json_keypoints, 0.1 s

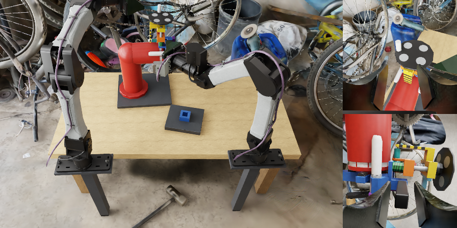R 387 0 710, 73 69 -4, 2 4 100, 40. L 454 108 871, 45 -89 -12, -89 -44 -7, 49. Camera -578 26 1402, 66 -3 -75, -4 -100 0
{"right": {"points": [299.5, -82.6, 714.8, 386.0, -1.4, 680.0, 387.1, 1.1, 739.8]}, "left": {"points": [399.9, 214.5, 884.5, 422.7, 92.7, 868.2, 484.6, 123.3, 873.0]}}

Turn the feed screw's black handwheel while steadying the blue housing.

{"right": {"points": [274.2, -106.0, 710.5, 360.3, -25.3, 669.2, 361.9, -21.6, 738.9]}, "left": {"points": [372.6, 231.7, 882.7, 393.1, 109.5, 866.3, 456.0, 139.3, 871.1]}}
